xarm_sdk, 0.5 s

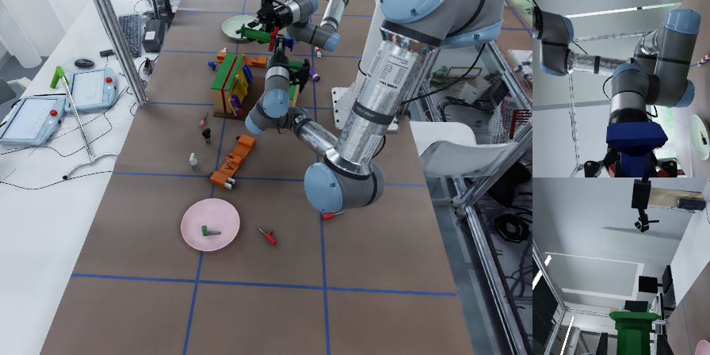R 475 39 385, 70 71 3, 8 -4 -100, 50. L 375 74 376, -2 -100 5, 8 -5 -100, 26. Camera 377 1112 1026, 3 -58 -82, -100 -4 0
right.set_servo_cartesian([475.4, 39.2, 385.3, -88.3, -4.8, -44.9])
right.set_gripper_position(487)
left.set_servo_cartesian([374.5, 74.2, 375.6, -87.1, 4.5, 179.3])
left.set_gripper_position(250)

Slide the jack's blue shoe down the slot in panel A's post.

right.set_servo_cartesian([447.6, 12.9, 384.2, -88.3, -4.8, -44.8])
right.set_gripper_position(484)
left.set_servo_cartesian([374.5, 74.3, 375.7, -87.1, 4.4, 179.3])
left.set_gripper_position(4)
